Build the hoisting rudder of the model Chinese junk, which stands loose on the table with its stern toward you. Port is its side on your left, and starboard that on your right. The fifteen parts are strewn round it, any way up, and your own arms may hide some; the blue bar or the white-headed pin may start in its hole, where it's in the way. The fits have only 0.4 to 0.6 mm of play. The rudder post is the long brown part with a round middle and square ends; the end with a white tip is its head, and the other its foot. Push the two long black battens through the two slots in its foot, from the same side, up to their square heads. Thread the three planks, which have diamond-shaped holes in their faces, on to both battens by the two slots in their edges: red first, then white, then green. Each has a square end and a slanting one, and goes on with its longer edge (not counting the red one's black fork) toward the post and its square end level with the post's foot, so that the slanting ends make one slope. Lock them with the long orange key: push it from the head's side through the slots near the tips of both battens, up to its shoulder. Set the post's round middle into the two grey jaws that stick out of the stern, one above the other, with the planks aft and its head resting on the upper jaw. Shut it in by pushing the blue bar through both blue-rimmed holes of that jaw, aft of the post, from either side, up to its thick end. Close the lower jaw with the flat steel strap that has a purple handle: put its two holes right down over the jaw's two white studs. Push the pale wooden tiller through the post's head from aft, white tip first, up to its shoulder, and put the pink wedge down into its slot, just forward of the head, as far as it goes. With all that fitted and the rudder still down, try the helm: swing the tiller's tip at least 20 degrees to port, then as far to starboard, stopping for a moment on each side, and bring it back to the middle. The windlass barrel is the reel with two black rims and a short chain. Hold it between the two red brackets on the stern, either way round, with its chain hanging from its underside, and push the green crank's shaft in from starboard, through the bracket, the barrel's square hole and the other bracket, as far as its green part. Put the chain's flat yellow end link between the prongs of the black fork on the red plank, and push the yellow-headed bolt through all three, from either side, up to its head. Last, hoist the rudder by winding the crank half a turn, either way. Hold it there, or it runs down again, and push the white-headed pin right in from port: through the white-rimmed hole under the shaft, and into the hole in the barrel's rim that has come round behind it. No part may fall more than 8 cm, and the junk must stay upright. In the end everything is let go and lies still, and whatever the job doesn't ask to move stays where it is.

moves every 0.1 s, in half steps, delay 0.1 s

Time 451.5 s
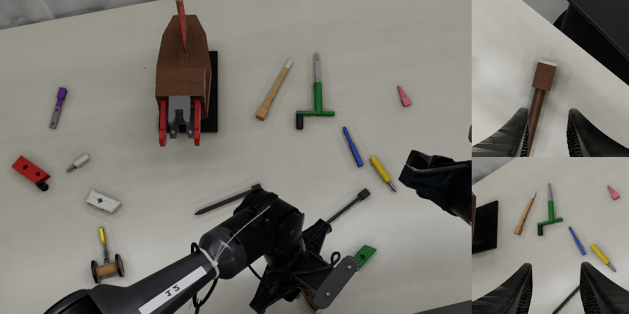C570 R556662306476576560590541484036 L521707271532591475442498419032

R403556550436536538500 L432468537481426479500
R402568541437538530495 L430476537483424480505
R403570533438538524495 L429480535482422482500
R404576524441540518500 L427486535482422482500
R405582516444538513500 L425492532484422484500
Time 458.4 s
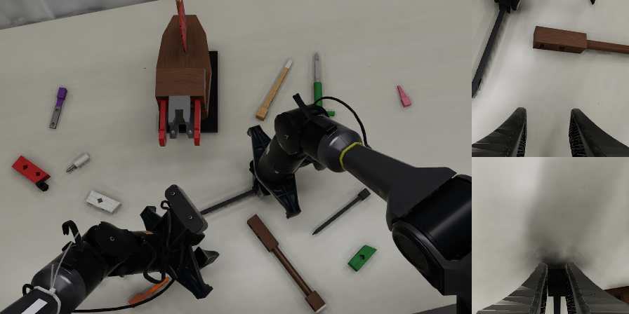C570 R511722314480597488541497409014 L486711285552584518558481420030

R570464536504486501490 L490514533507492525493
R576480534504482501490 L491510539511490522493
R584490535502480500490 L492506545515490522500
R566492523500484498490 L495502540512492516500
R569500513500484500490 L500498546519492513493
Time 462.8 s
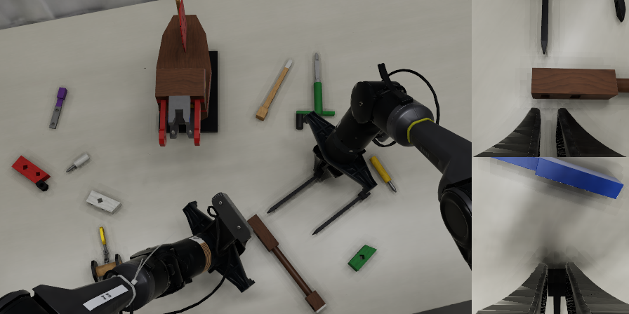C570 R536723320480597484560499420014 L501724293551577537558501418013

L507498511
L507496509
L505494509
L505492509
L505492509
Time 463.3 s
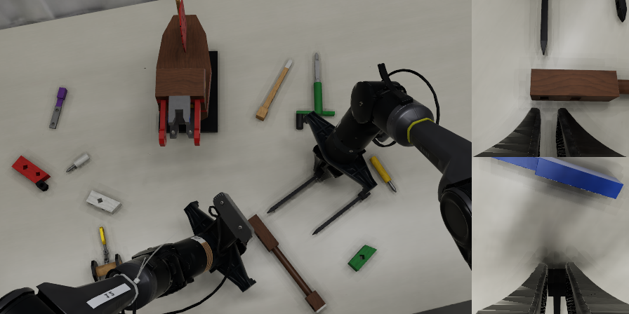C570 R536723320480597484560499420014 L501724293551577537558501418013

L505492509
L505494509
L503496504
hold
hold
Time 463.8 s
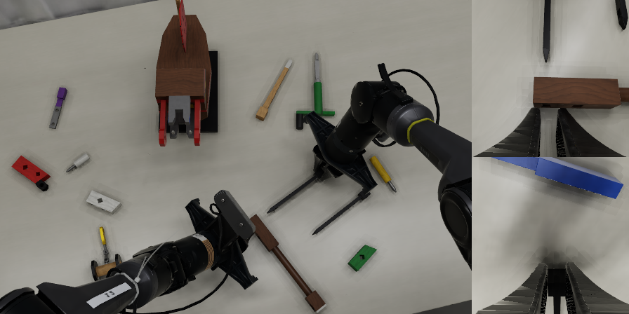C570 R536723320480597484560499420014 L502723295552576538559501419013

hold
R495498495
R491498493
R487498490
R483498488
R482498485
R485498488
R491498491
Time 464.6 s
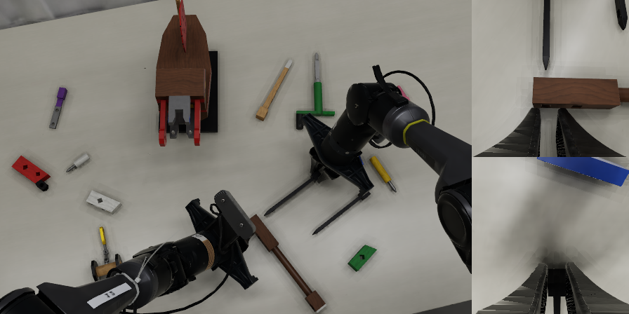C570 R534723319481597483561498421014 L502723295552576538558501419013

R495498495
R497498496
R497496496
R497496496
R496496499
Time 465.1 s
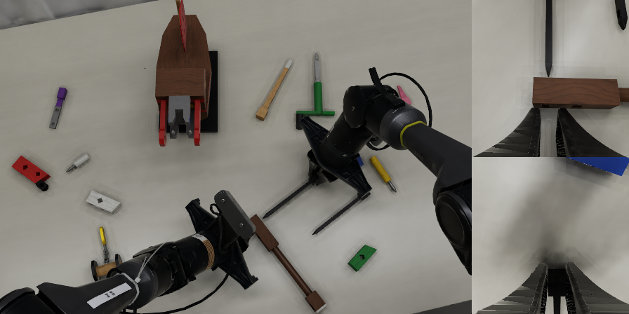C570 R534723318481597483560498420014 L502723295552576538558501419013

R496496501
hold
hold
hold
hold
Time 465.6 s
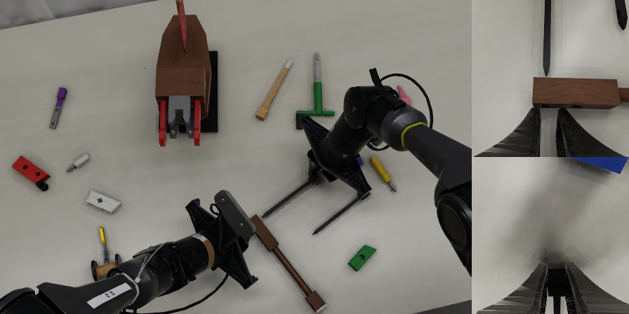C570 R534723318481597484560499420014 L502723295552576538558501419013

hold
R498500498
R496500497
R496500497
R494500497
R494500497500498502490
R494500497
R495500495
R493500493
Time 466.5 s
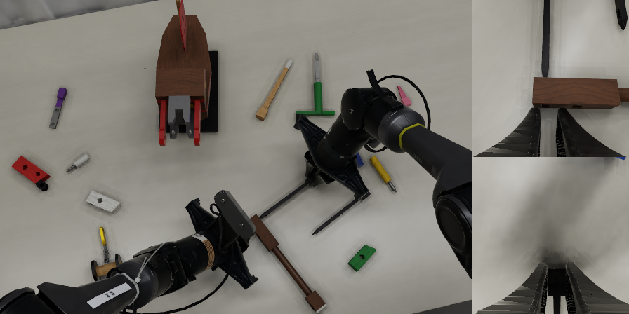C570 R533723317480597484560499420014 L502723295552576538558501419013

R491500493
R489500492
R487500492
R487502490
R485502490
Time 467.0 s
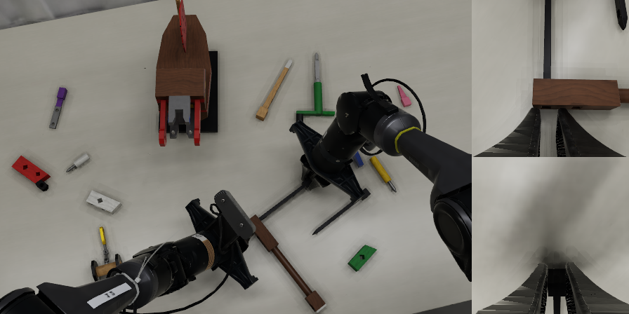C570 R530723315480597484561499421014 L502723295552576538558501419013

R487502490
R491500495
R496500497
hold
hold
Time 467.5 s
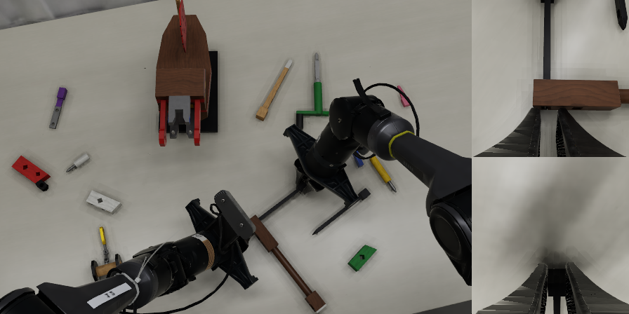C570 R528723314480597483561499421014 L502723295552576538558501419013

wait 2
R496500497
R491500493
R491500493
R489500492
R487500490
R487500490
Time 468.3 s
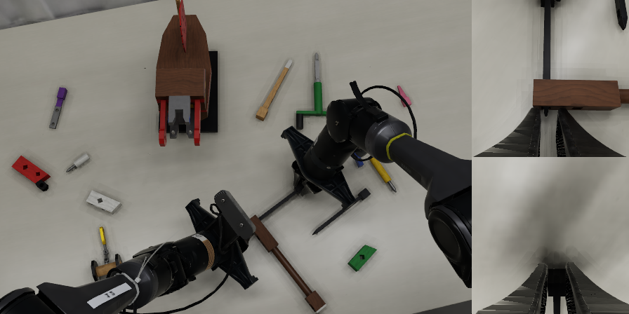C570 R527723313480597484561499421014 L502723295552576538558501419013

R487500492
R487500490
R487500490
R485500490
R487500490
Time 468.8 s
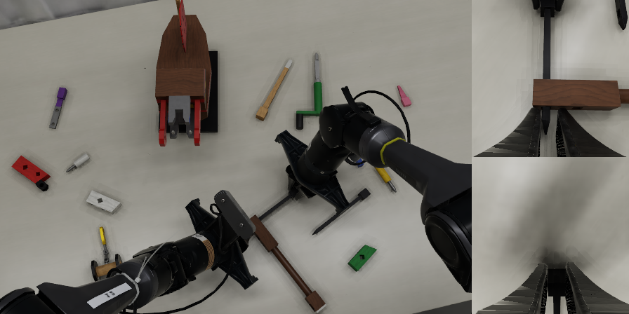C570 R524723311480597484561499421014 L502723295552576538558501419013

R487500490
R487502490
R485500490
R487500490
R487500490
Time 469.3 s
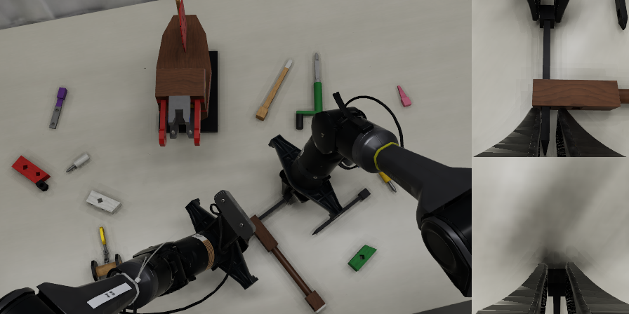C570 R521723309480597484561499421014 L502723295552576538558501419013

R487500490
R485500490
R487502490
R487502490
R487500490
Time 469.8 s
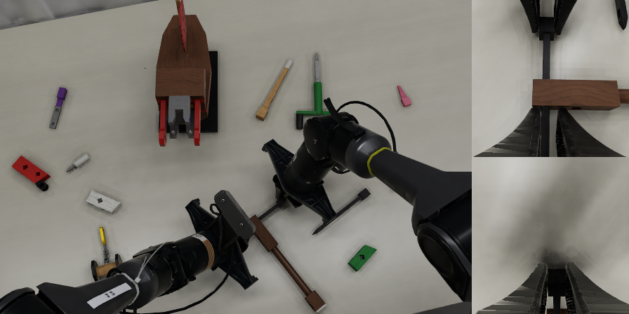C570 R519723307480597484561499421014 L502723295552576538558501419013

R485500490
R487500490
R487500490
R487500490
R485502490
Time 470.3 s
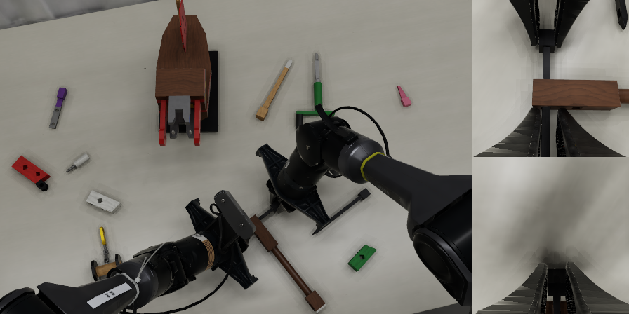C570 R516723305481597484561499421014 L502723295552576538558501419013

R487500490
R487500490
R487500490
R487500490
R487502490
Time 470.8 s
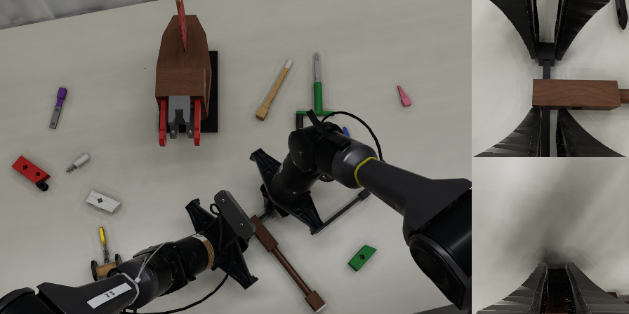C570 R513723303481597484561499421014 L502723295552576538558501419013

R487500490
R487500490
R489500490
R491500493
R491500493
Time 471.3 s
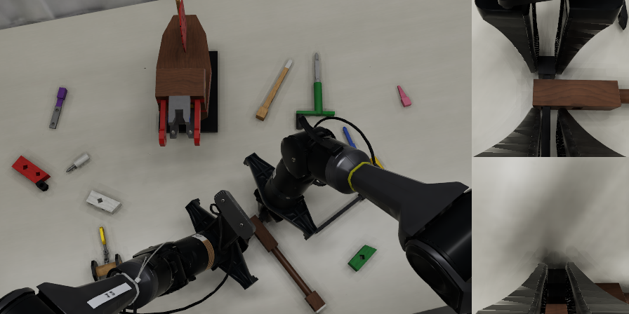C570 R511723301481597484561499421014 L502723295552576538558501419013

R495500495
hold
hold
hold
R500500500500500500514
hold
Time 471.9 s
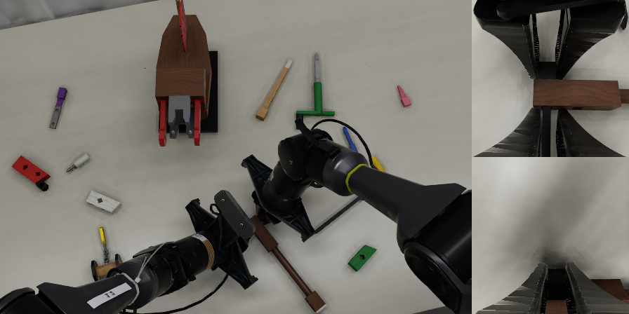C570 R510723301481597484561499421016 L502723295552576538559501419013

hold
R500502500500500500491
R500502500500500500490
R500502500500500500495
hold
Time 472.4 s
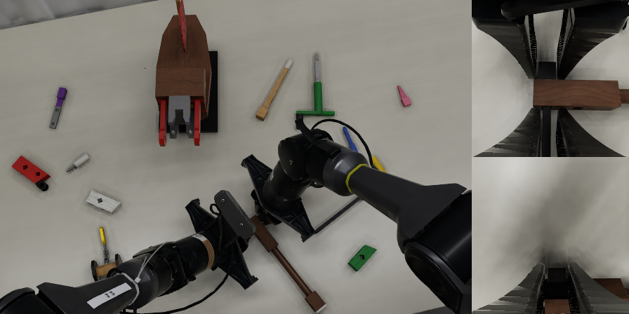C570 R510723301481597484561499420017 L502723295552576538559501419013

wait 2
R504490503 L493492495
R506480503 L487484490
R515456510 L471460476502498500511
R526438516502498498500 L454444464504494503511
R549440525505500495507 L448448455503490504522
R568450533510500489507 L450460453503488504517
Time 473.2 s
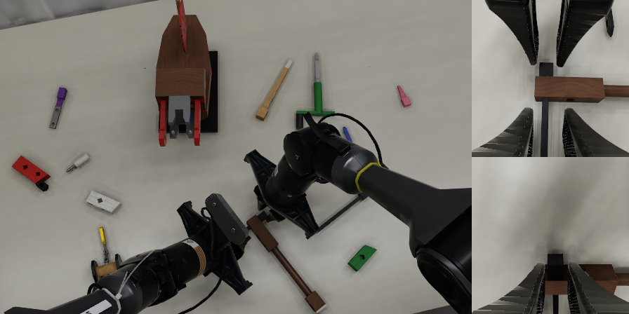C570 R513715302480597485560500420020 L498714291552574542560503420032

R582460535510500487500 L454468452504488503508
R561476524507498491500 L466482467502490502500
R566486519506498489505 L472490470500492502500
R577492516506498487505 L472496466498492502500
R590492520508498483500 L469498460496494503500
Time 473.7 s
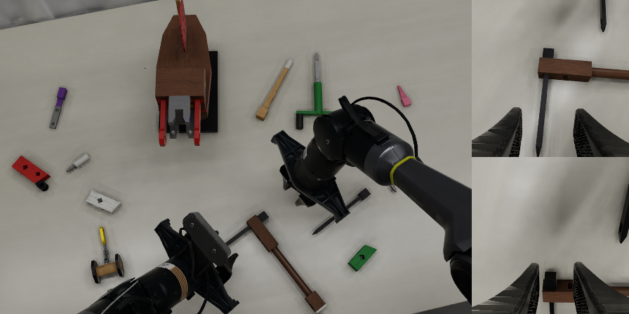C570 R525710308485598491559502419027 L492708284549573547566505425039

R569494515506498487500 L476502471497496504500
R571496511506496487500 L483508480496496503500
R579498511508496485500 L488514484
R593500512508496483500 L490516485498496502500
R569500511508498487500 L492514487
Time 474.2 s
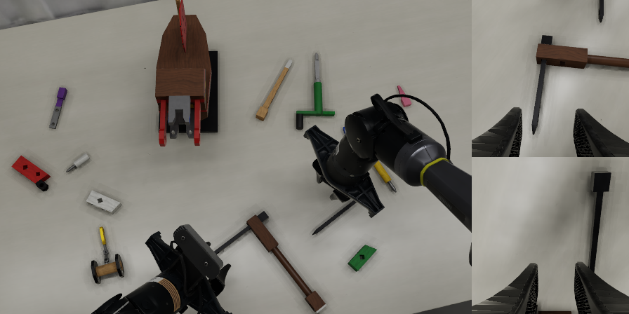C570 R542709310495600495559499419027 L489708280547574548568504426039

R569508511508498487500 L500506502502500500492
R575516512508496487500 L510500515504504499492
R565516511508496489500 L510498517
R547520508505496491500 L527512526505508495480
R531522506505496493500 L536526531507510491481
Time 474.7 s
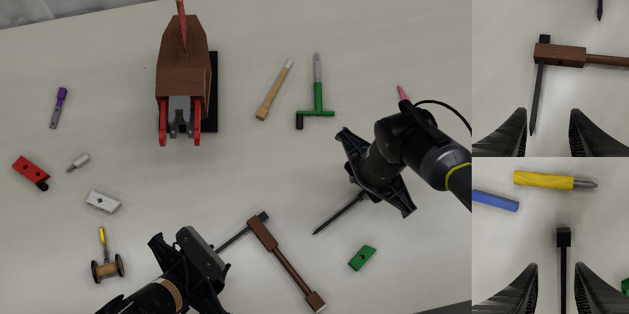C570 R552712310500600498559498420027 L491709282548573548566505425022

R523522507505496495500 L540530530505510491491
R517516506 L537526523503510490500
R513510506 L532522516501508490500
R512508504 L527520512501508492500
R510508501 L521518509501506494500
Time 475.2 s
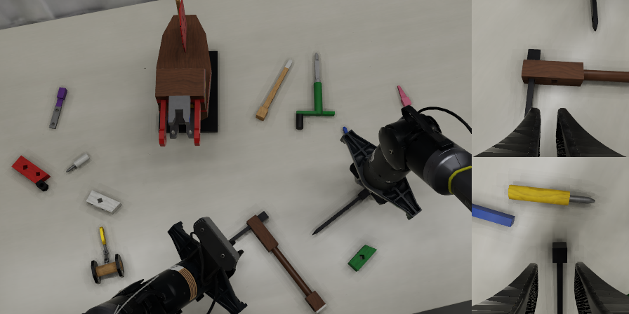C570 R554714311501600501560500420027 L498715285555570546561503421013

R508506501 L517514508501506494500
R504504501 L511508506
R502502500 L509508505
L511510508
L511512508
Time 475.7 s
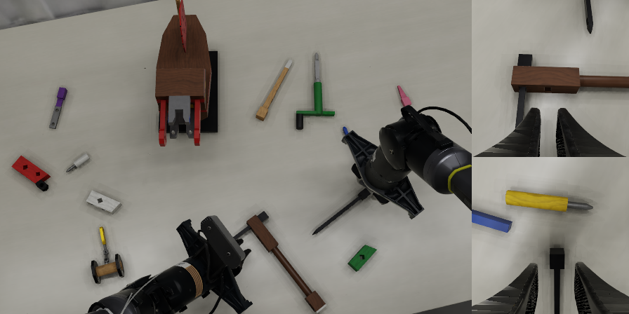C570 R555714311502600500561499421027 L501718286558569544559502420013

L511510508498502498500
L507506505
L505502505
L502502500
L502502500
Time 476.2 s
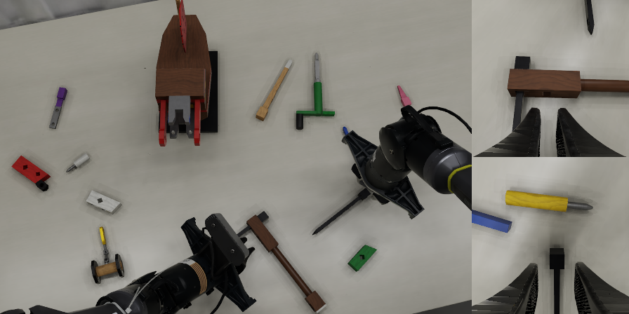C570 R555714311502600500561499421027 L502719287558568544559501419013

hold
hold
hold
hold
hold
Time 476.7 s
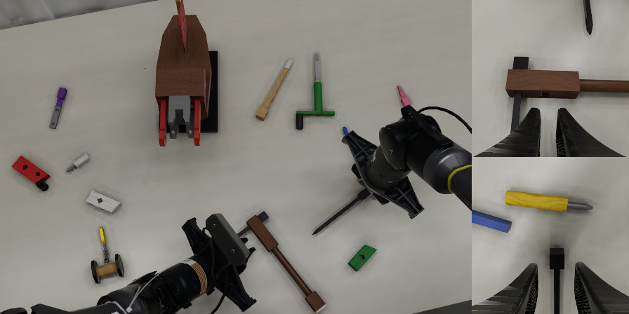C570 R555714311502600500561499421027 L503719287559568543559501419013

R502514500
R502526500
R502522500
R502524498
R502524498
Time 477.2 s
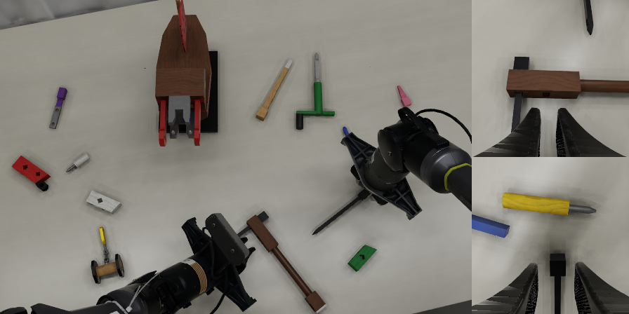C570 R555718311502600500561499420027 L502719287559568543559501419013

R502524498
R502518498
R502516498
R502516498
R500518498
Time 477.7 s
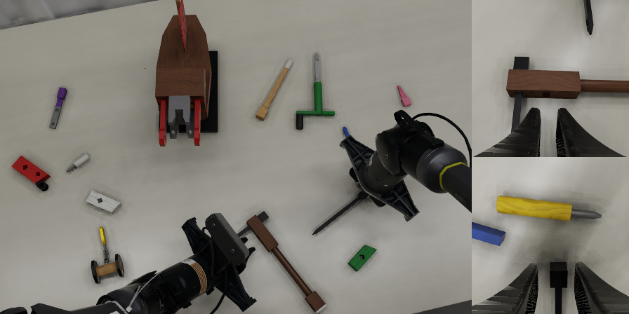C570 R555722311502600500561499420027 L502719287559568543559501419013

R500520498
R501516496
R501510496
R501504496
R501502496
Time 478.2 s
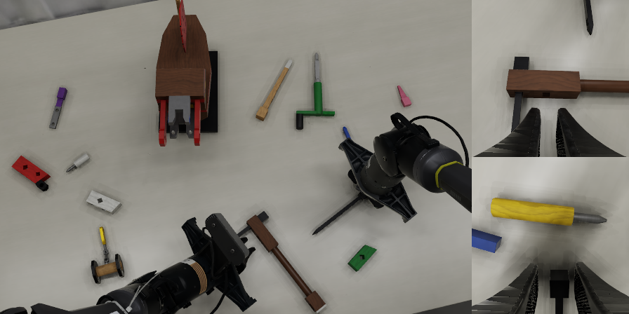C570 R555724311502600501561499421027 L502719287559568543559501419013

R501502496
hold
hold
hold
hold
R500500500500500500479
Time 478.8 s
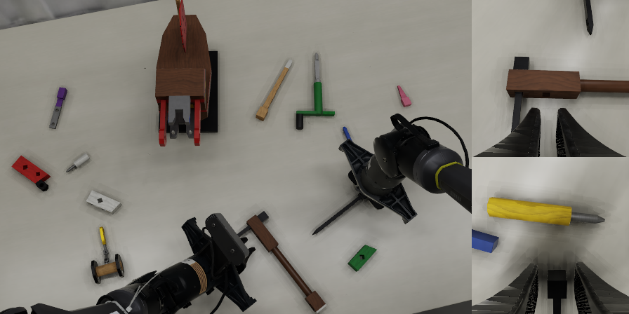C570 R555724311503600500561499421027 L502719287559568543559501419013

R500500500500500500479
R500500500500500500492
R500500500500500500494
R500500500500500500494
R500500500500500500494
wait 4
R500490500 L502502502
R500480500 L503504504
R474470511 L505508507
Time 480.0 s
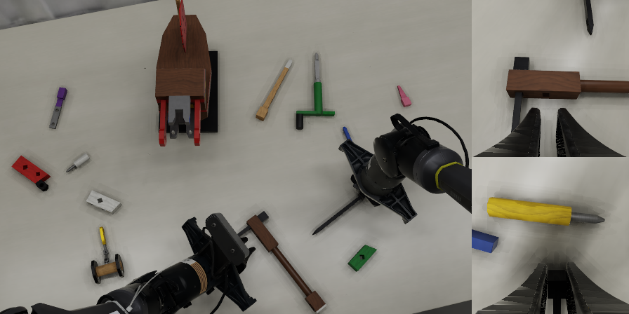C570 R556724311503600500561499421014 L503720287559568543559501419013

R451462522500500502490 L507508507
R448464523 L505506507
R449482517 L505506505
R453500508497502504490 L505506505
R455508506496504503490 L505506505
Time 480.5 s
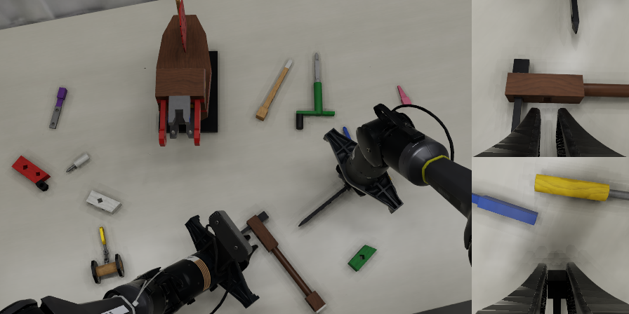C570 R547720315502600501562499422014 L504721289559568543559500419013

R459506507497504504490 L505504505
R465502505 L504504503
R471502502 L504504503
R474502501 L504504503
R476502501 L504502503
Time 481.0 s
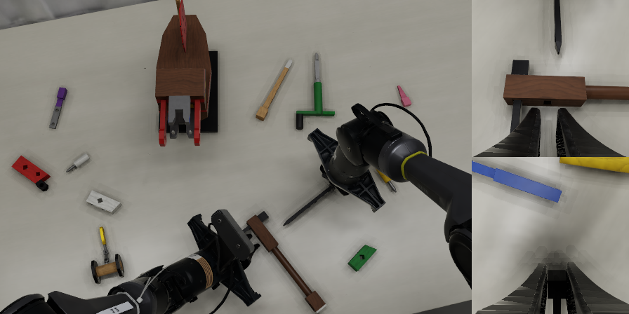C570 R542722315502600500562498422014 L505722289559568543559500419013

R476502501 L504502503
R478502501 L504502503
R481500504 L503504504
R485498506 L503504504
R487496506 L501502504
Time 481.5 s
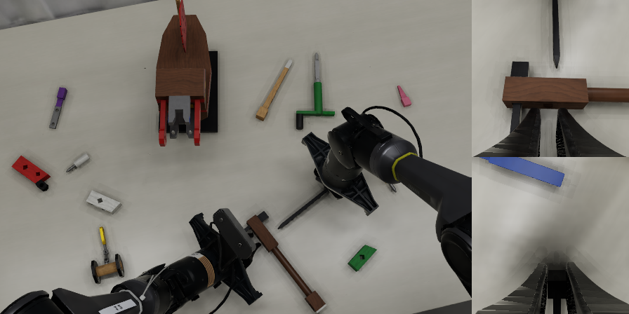C570 R540723314503600499562497422014 L505723290559568543559500419013

R489494507
R489494505
R489494505
R491496505
R496496503
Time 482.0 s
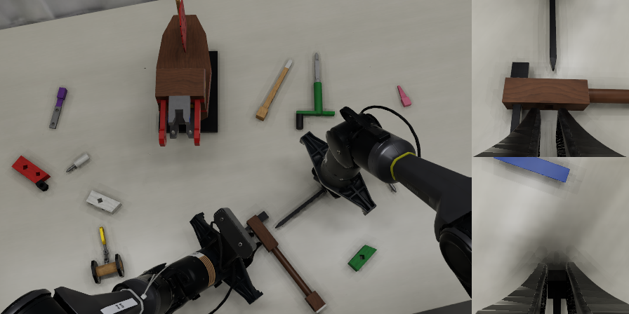C570 R539723314502600499561498421014 L505723290559568543559500419013

hold
hold
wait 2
R495500495
R491500493498500502490
R489500490
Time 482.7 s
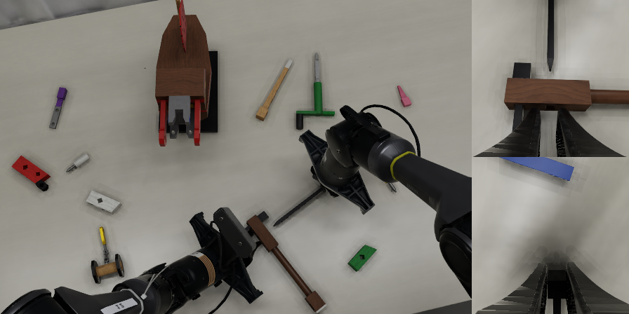C570 R538723314501600499561499421014 L505723290559568543559500419013

R489500489
R493500493
R497500496
hold
hold
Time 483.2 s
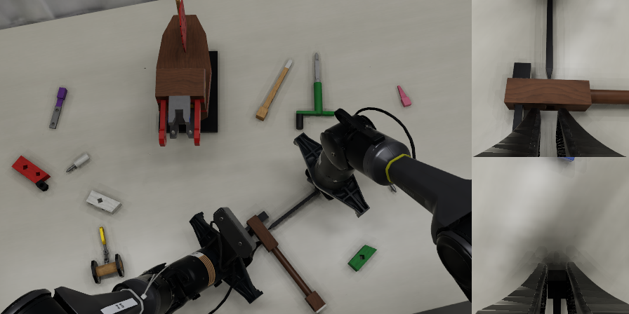C570 R536723313500600499561499421014 L505723290559568543559500419013

hold
R500500498
R499500496
R497500496
R497500494
R497500494
R497500494
R495500491
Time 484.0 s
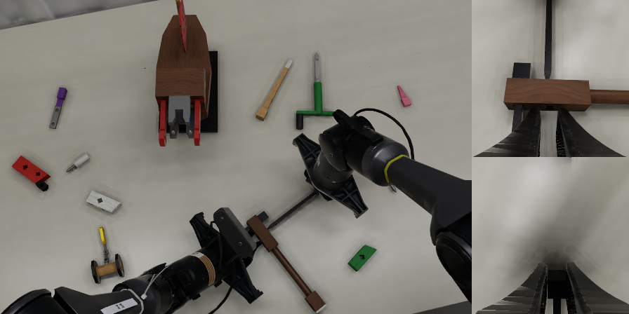C570 R535723313501600499561499421014 L505723290559568543559500419013

R495500489
R493500489
R491500489
R489500489
R488500486
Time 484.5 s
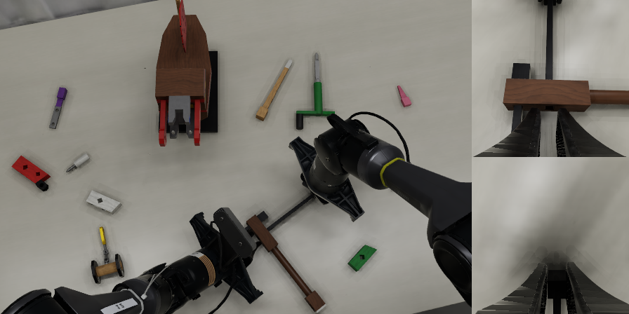C570 R534723311501600498561498421014 L505723290559568543559500419013

R488500486
R490500487
R493500491
R499500494
R501500496
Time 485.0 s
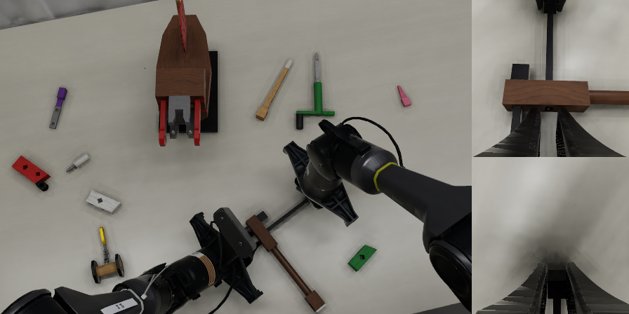C570 R532723309501600498561498421014 L505723290559568543559500419013

hold
hold
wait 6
R494500497
R489500494
R485500492
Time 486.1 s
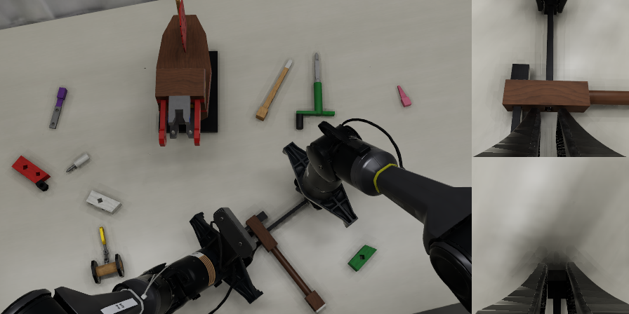C570 R531723309501600499561498421014 L505723290559568543559500419013

R485500492
R485500492
R487500494
R487500494
R487500494
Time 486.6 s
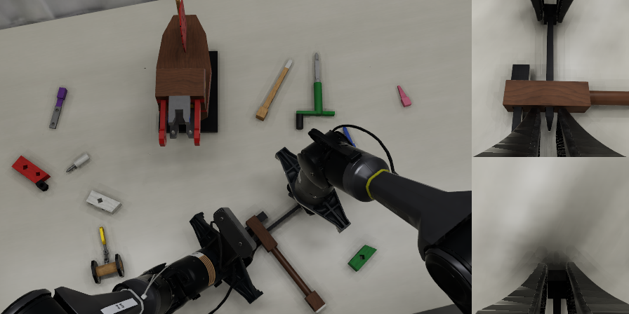C570 R528723307501600499561498421014 L505723290559568543559500419013

R487500494
R487500494
R487500494
R487500494
R485500494
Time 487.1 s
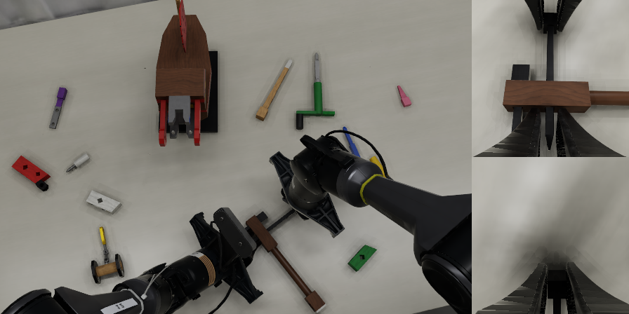C570 R525723305501600499561498421014 L505723290559568543559500419013

R487500494
R487500494
R485500494
R485500494
R485500494
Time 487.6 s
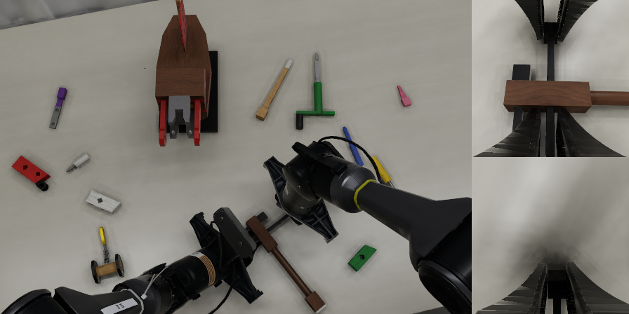C570 R523723302501600499561498421014 L505723290559568543559500419013

R484500496
R485500494
R483500494
R484500496
R484498498
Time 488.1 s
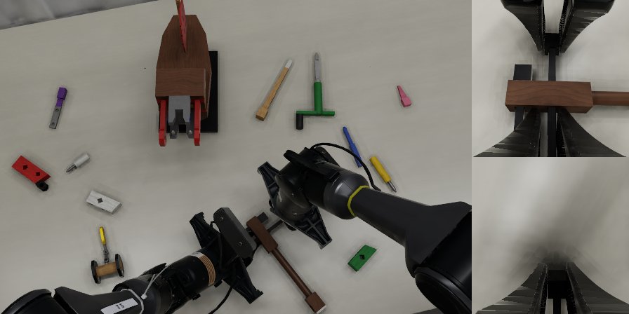C570 R520723300501600499561498421014 L505723290559568543559500419013

R484500498
R482498498
R484500498
R482500498
R482500498
